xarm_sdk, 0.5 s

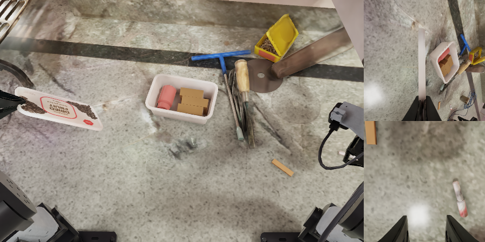R 181 -350 97, 15 14 -98, 77 -63 2, 35. L 225 321 237, 50 -44 -75, 57 -47 67, 5. Camera -120 -10 730, 52 3 -85, 1 -100 -3
right.set_servo_cartesian([180.8, -350.0, 97.4, 178.5, -11.9, 51.0])
right.set_gripper_position(299)
left.set_servo_cartesian([224.8, 321.3, 237.0, 138.2, 0.9, 49.6])
left.set_gripper_position(41)

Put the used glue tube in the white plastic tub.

right.set_servo_cartesian([207.3, -395.9, 71.9, 179.5, -8.8, 66.0])
right.set_gripper_position(296)
left.set_servo_cartesian([224.7, 321.3, 236.7, 138.3, 0.9, 49.5])
left.set_gripper_position(0)
